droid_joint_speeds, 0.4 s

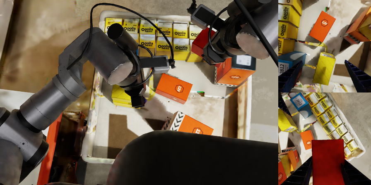R joints -65 -51 53 -96 -68 75 -94, 450 -127 292, 23 24 -94, 85 -51 8, 58. L joints -34 23 -31 -94 43 85 122, 358 44 178, 7 -35 -93, -97 -25 2, 103. Camera 129 29 1014, 23 3 -97, 11 -99 0

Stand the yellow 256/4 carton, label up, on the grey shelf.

[0.00, 0.00, 0.00, 0.00, 0.00, 0.00, 0.00, 0.83, -0.51, 0.01, -0.61, 0.19, -0.03, 0.44, 0.04, 0.00]
